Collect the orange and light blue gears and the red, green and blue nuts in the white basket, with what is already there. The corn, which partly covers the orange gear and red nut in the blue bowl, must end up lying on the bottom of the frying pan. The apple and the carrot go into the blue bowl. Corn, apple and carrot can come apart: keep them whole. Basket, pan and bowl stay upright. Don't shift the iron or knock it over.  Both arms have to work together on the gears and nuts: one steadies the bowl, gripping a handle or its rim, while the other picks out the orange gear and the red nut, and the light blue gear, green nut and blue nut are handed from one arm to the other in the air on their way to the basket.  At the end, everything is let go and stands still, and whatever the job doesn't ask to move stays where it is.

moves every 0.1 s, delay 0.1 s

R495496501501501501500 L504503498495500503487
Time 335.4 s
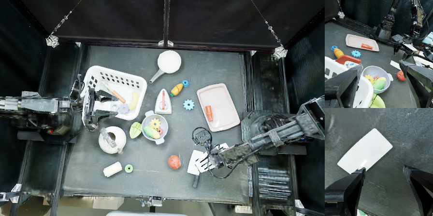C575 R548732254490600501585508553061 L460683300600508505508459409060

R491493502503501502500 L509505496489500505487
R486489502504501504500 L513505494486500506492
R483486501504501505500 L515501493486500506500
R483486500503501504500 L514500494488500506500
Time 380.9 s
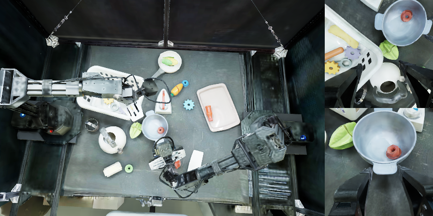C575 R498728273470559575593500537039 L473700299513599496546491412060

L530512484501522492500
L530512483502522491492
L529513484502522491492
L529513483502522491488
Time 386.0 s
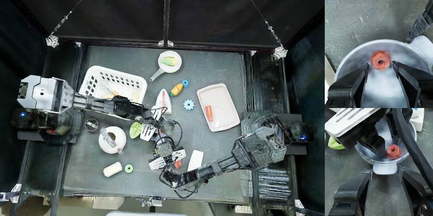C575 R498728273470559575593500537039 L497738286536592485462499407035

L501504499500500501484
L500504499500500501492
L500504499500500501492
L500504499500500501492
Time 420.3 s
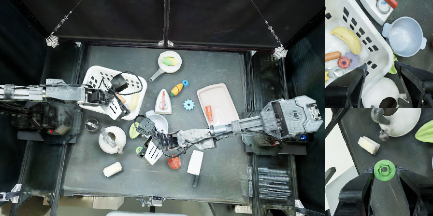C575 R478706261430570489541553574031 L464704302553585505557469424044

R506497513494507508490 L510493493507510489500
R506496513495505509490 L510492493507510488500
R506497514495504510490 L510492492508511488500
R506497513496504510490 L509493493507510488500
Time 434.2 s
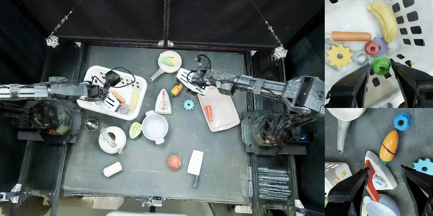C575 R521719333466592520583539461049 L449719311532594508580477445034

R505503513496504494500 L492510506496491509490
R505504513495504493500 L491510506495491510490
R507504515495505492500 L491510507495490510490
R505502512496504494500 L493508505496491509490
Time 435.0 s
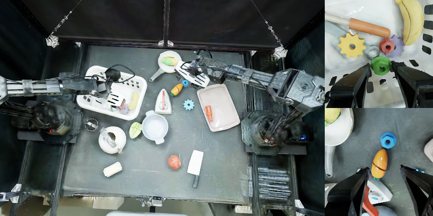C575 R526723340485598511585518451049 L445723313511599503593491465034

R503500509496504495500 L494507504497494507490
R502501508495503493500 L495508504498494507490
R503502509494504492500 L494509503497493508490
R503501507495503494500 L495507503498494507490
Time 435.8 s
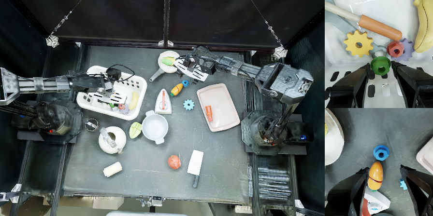C575 R529726344500600501585501447049 L443726314500600500597500474034

R499501503 L496507501
R498500503 L495507501
R498500503 L495508501499499503490
R498501502 L494509501499498503490
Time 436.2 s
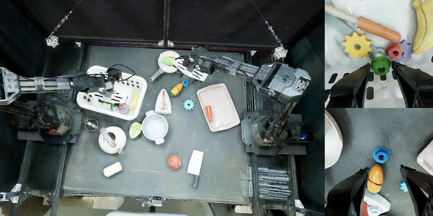C575 R529728344501600500585499447049 L444727314501600500597499475034

R498502502 L494510501500499503490
R499502502 L493510500500499503490
R500503502 L492510500499499503490
R500504501 L493510500499499503490
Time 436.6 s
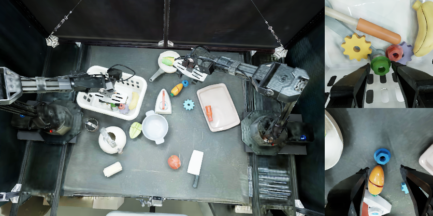C575 R529729345500600500585500447049 L444728315501600500597499475034

R501503501 L493509499499499503490
R502504500 L493509500499498503490
R502504500 L492510500499499503490
R502505500 L492510499499499503490
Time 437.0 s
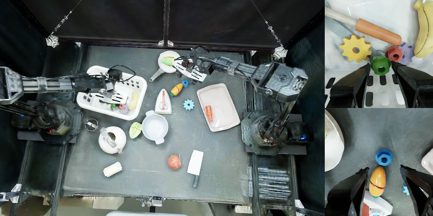C575 R528730345500600501585501447049 L444729315502600500597499475034

R503503499 L492509499499499503490
R503502500 L493508500499499503514
R503501500 L493507500499499504512
L493506500499499504508
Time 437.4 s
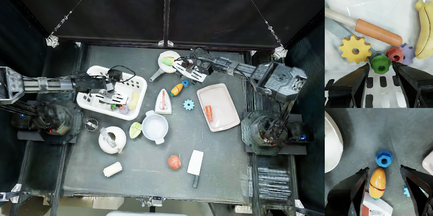C575 R528731345500600501585501447049 L444730315502600500597498475040

R503500500 L493505500499499503500
R502500500 L493505500499499503500
L494504500499499503500
L494504500499499503500
L493505500499499503500
L494504500
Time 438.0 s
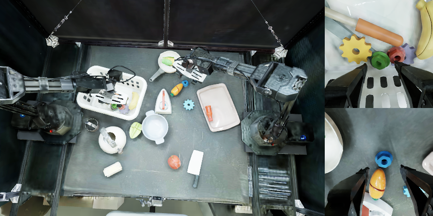C575 R528731345500600501585501447049 L444731315501600500597499475044

L493505500499499503500
L493505500499499503500
L494504500
L494504501
L493505500499499503500
L494505500
L494504501
L494504500
L494504500
L494505500
L494504500
L494505500
L494504501
L494505500
L493505500499499503500
L494505500
L494504500
L493505500500499503500
L494505500
L494504500
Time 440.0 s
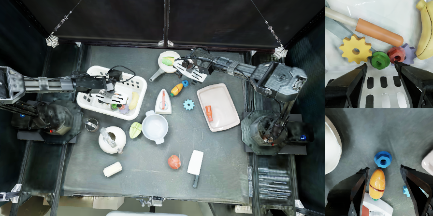C575 R529731345500600500584500446049 L444731315501600500597499475044

L494504499499499503500
L493505500499499503500
R500502500 L494504499
R500505500 L494504500
R500507500 L494504499
R500508500 L494504500
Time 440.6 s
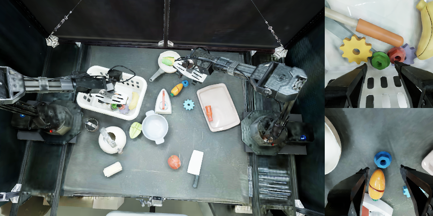C575 R529732345500600500584500446049 L444731315501600500597499475044

R500509500 L494505499499499503500
R500508500 L495504500
R500508500 L496503500
R499507499 L497502500
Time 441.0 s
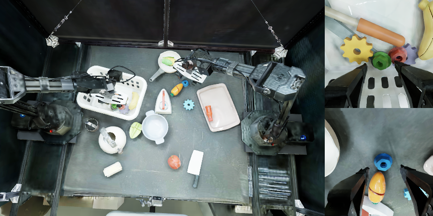C575 R529734345500600500584500446049 L443731315500600500597500475044

R500506500 L497503500
R500506500 L497503500
R500507499 L497502500
R500508500 L497502500
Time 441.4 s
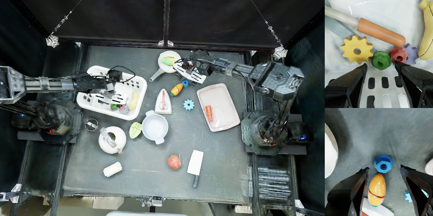C575 R529735345500600500584500446049 L443731315500600500597500475044

R500508500 L497502500
R500508499 L497502500
R500508499 L497502500
R499506500 L497502500
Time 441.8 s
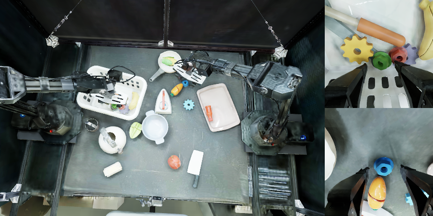C575 R529737345500600500584500445049 L443731315500600500597500475044

R500505499 L497502500
R500503499 L497502500
R500502499500499500492 L497502500
R499502500500499500492 L498502500
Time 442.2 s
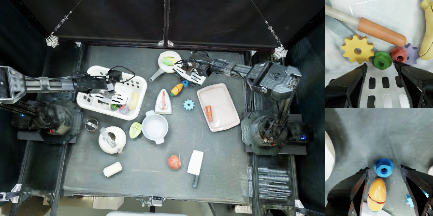C575 R529738345500600500584500445048 L443731315499600500597501475044

R499502500500499500484
R499502500500499500484
R499502500500499500484
R499502500500500500484
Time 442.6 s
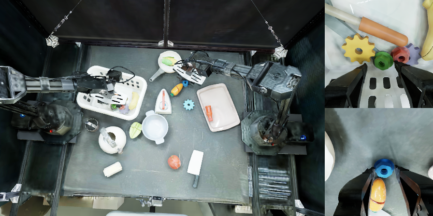C575 R529738345500600500584500445030 L442732314499600500597501475044

R499502500500499500484
R499502500500499500492
R499502500500500500492
R500502500500499500492
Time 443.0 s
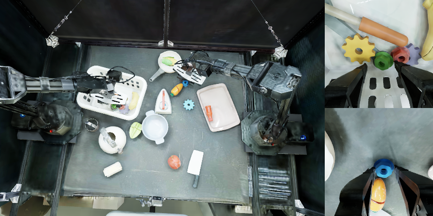C575 R529738345500600500584500445029 L442732315499600500597501475044

R499502500
R499502499
R500502500
R499502499
hold
R499502499
R499502499
R499502500
R499502500
R499502499
R499502500
hold
R500502500
hold
R499502499
R499502500
R500502500
hold
R499502499
R499502499
hold
R499502500
R500502500
hold
R500487500 L500487500
R499471500501499501490 L500473500
R492458493503497505490 L502462501
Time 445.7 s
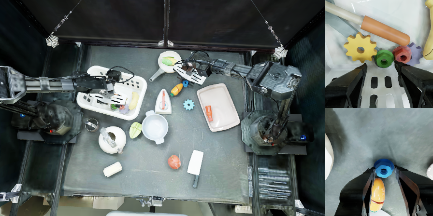C575 R530737344501600499584499446029 L441730314497600499597503476044

R484451487506496509490 L506457502
R477454474506493510490 L511457499502503495500
R475461463505491508490 L515459496502505493500
R478471465505490508490 L520466491503511490500
